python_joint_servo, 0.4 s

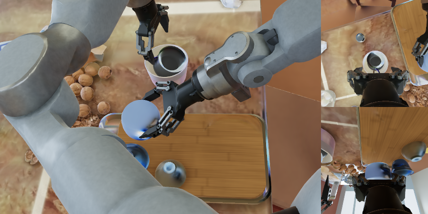R joints -157 -80 81 90 -90 -2 -2, 449 221 108, 17 79 -59, -98 21 0, 86. L joints -10 -64 50 -57 7 -3 83, 622 121 131, 2 -14 -99, -81 58 -10, 101. Camera -42 226 853, 56 -6 -82, -27 -96 -11
right.servo_j([-2.740, -1.405, 1.420, 1.574, -1.579, -0.043, -0.028])
right.gripper.move(0.086)
left.servo_j([-0.170, -1.124, 0.871, -0.998, 0.126, -0.050, 1.450])
left.gripper.move(0.101)

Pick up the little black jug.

right.servo_j([-2.775, -1.409, 1.411, 1.551, -1.596, -0.066, -0.034])
right.gripper.move(0.044)
left.servo_j([-0.194, -1.124, 0.933, -0.994, 0.077, -0.048, 1.419])
left.gripper.move(0.087)
